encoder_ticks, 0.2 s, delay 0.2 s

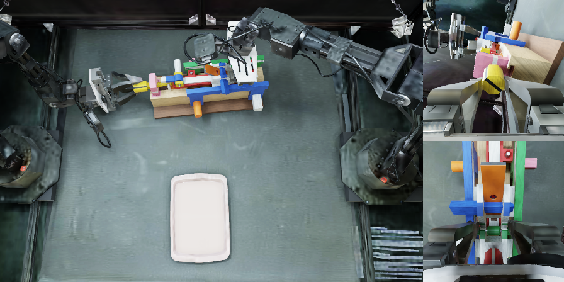R joints -34 14 3 9 64 -43, 222 -80 133, -2 19 -98, 99 12 0, 40. L joints 61 32 62 54 -92 82, 201 162 92, 13 -99 0, -19 -3 -98, 25. Camera -180 -17 993, 25 -1 -97, 1 -100 1
1663,2211,2081,2150,2771,1555,40,2745,2411,2755,2661,998,2982,25

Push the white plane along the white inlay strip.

1640,2192,2114,2147,2777,1538,0,2745,2411,2755,2661,998,2981,0
